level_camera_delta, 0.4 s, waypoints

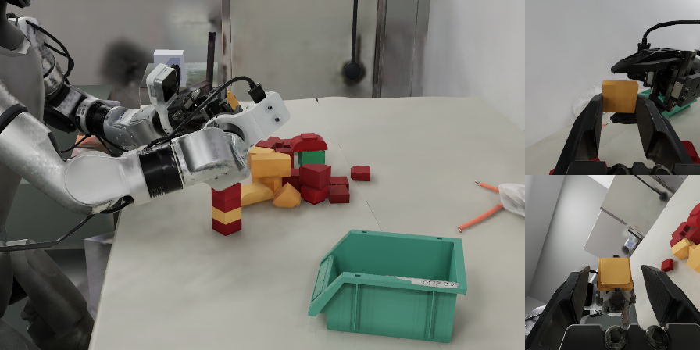R -53 339 1054, -1 -12 99, 48 87 11, 52. L -58 341 1062, 76 -37 -54, -43 35 -83, 30. Camera 516, 0 39 92, 100 0 0

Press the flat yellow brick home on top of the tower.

R500499500500501500460 L501499501500500500470
